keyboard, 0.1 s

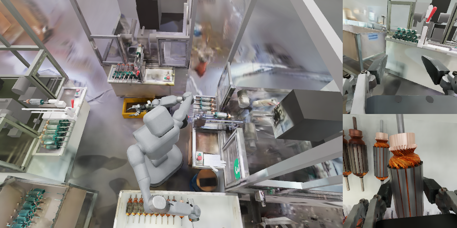R 166 1714 -5, 0 100 0, 99 0 16, 53. L -434 1449 861, -93 0 -36, -36 -12 93, 65. Camera 1852, 0 86 50, 100 0 0

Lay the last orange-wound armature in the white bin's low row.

R> f6 w2 e1 x41
